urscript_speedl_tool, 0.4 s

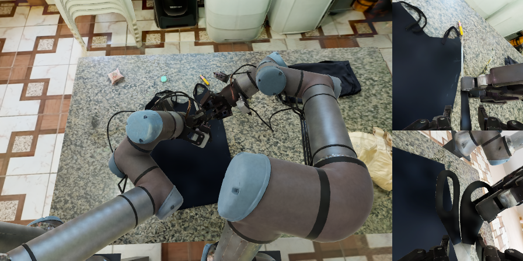R 21 804 423, -76 57 -30, -63 -77 12, 39. L 8 771 376, 44 80 41, 77 -57 29, 40. Camera 1000, 0 91 42, 100 0 0

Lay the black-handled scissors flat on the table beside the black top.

speedl(in_tool([0.000, -0.001, 0.000, 0.00, 0.00, -0.01]), a=5) # right
rq_move(254) # right
speedl(in_tool([0.000, 0.000, 0.004, 0.01, 0.00, 0.00]), a=5) # left
rq_move(255) # left
